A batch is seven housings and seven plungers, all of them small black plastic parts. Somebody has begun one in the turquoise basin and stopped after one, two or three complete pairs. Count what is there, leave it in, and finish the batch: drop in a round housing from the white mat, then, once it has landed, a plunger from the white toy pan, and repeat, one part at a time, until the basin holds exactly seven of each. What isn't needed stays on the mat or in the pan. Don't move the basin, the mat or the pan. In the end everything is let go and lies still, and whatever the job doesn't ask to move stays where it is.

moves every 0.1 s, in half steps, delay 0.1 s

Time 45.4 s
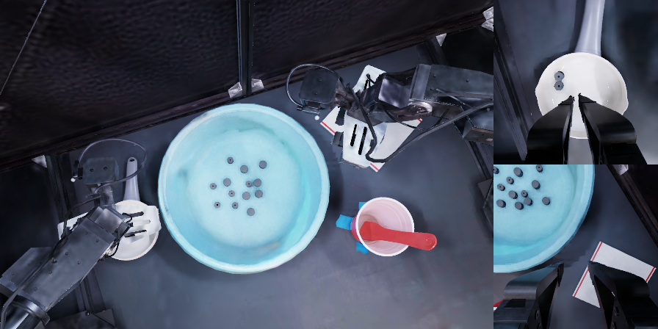C579 R540654297477597505467497406029 L443676260479596516596518519003

R505496510 L508486513
R504496508 L511486516505502497500
R501496509 L511486516505502497500
R501498509 L507490511
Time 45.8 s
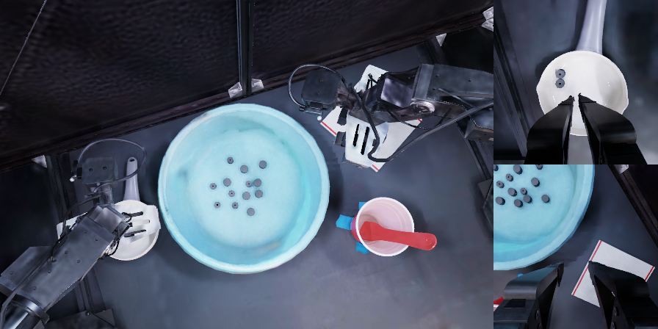C579 R540654297478597505467497406029 L443675260479596515596518520003

R501498509 L504492506
R499498504 L503496505
hold
hold
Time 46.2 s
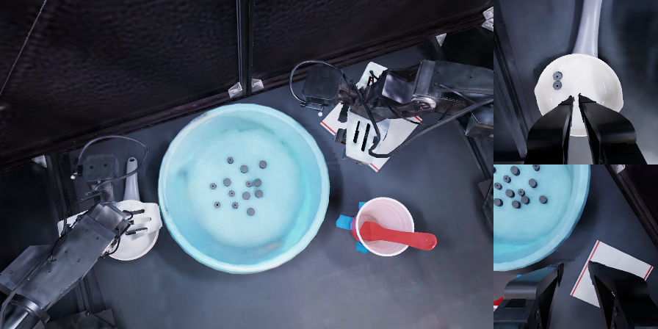C579 R541653298477597505466497406029 L444674261479596516596517520003

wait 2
L494502500497496501519
L489508496496492501519
L481514494489482503511
L475520492483474501500
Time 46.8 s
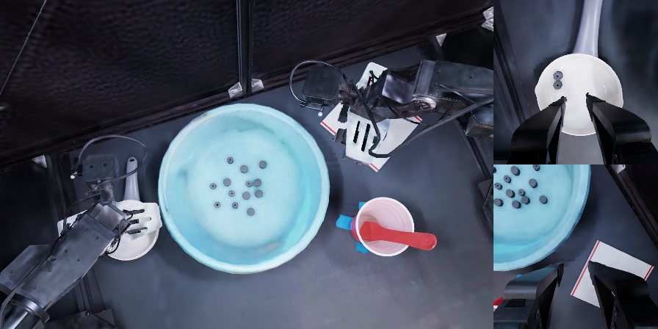C579 R541653298477597505466497406029 L444674261479597515596518521021

L469528492479464501500
L469532492477460501500
L475536492482468503500
L482542492487476502500
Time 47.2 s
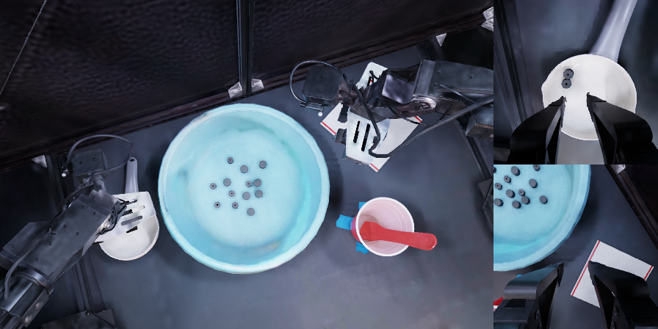C579 R541653298477597505466497406029 L440678260477597500591522535021

L487540494491486501500
L487538494496492501500
L488530492498494499500
L487526489496494501500
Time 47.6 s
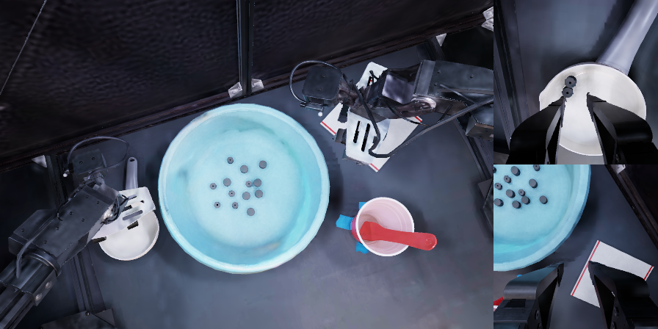C579 R541653298477597505466497406029 L439683260477597496589523539021

L487518487496494501500
L487514487495494503500
L489512488496494501500
L489510488496496501500
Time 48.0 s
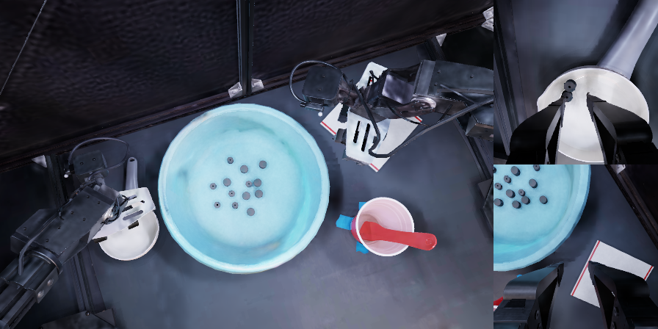C579 R541653298477597505466497406029 L438685260477597496589523540021

L493510489497494497500
L497512491498494493500
L504510495500494487500
L507508498501496484500
L509506499503494484500
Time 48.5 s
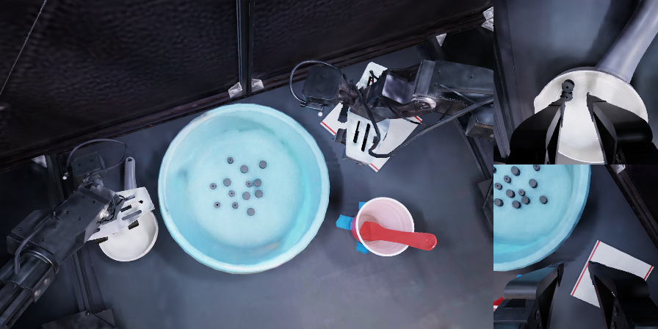C579 R541653298477597505466497406029 L439686260483598496589517542021

L508504501503494484500
L505504497501496490500
L502504494
L497502495
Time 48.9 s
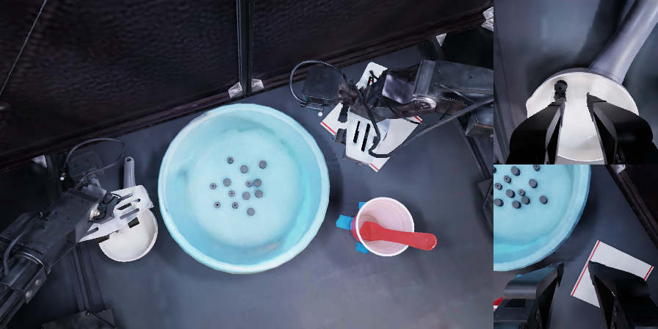C579 R541653298477597505466497406029 L441686261489599497589511543022

L497502495
L498502493
L496502494
L496502494
L497502497
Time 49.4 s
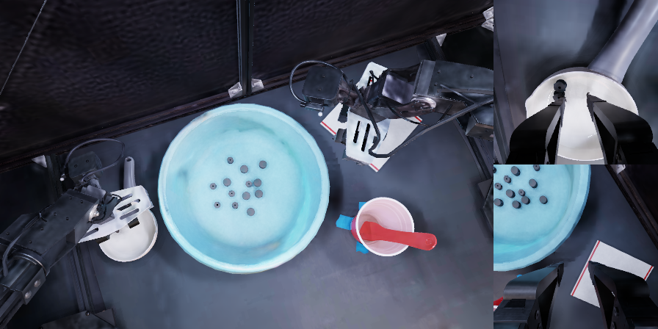C579 R541653298477597505466497406029 L441686261490599497589510544022

hold
L499502497
L497504495
L499502497
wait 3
L498490499
L498478499
L500476500500490500500
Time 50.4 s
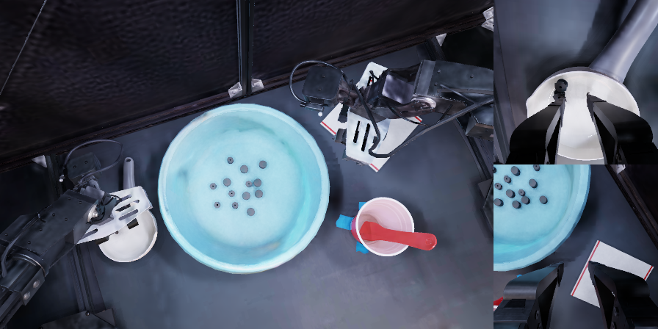C579 R541653298477597505466497406029 L440686260490599496589511544022

L503476505504482499500
L499480508507472498500
L495482509509464497500
L492484506507462498500
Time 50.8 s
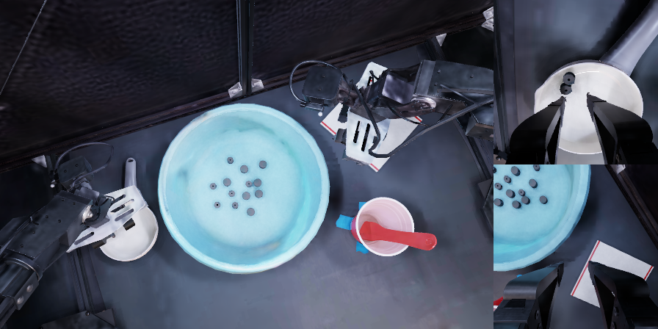C579 R541653298477597505466497406029 L439684259490599494583511554022

L491486503507464498500
L493490502507472498500
L497490503507480498500
L501492504504490499500
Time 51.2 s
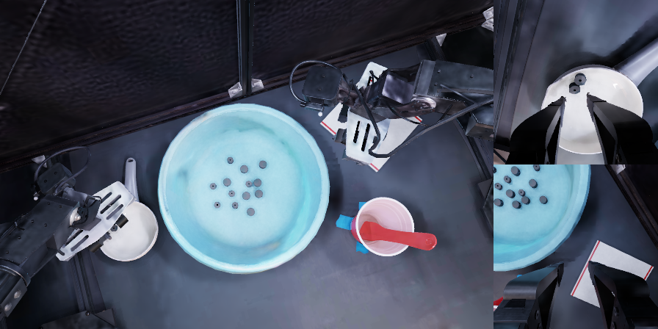C579 R540653298477597505466497406029 L437683259492599495571510570022

L503492505503494499500
L504492508
L504492508
L504492508
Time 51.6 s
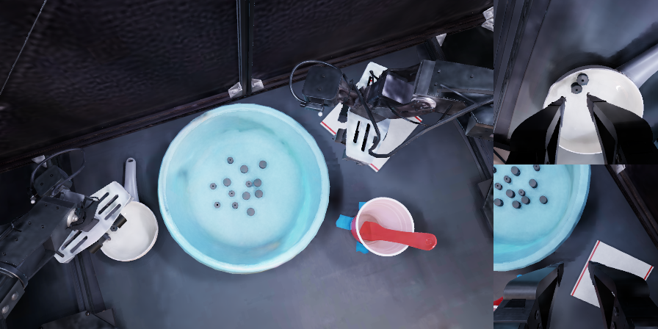C579 R541653298477597505466497406029 L436683258492600494568510572022

L504492508
L504492508
L504494508
L504496508
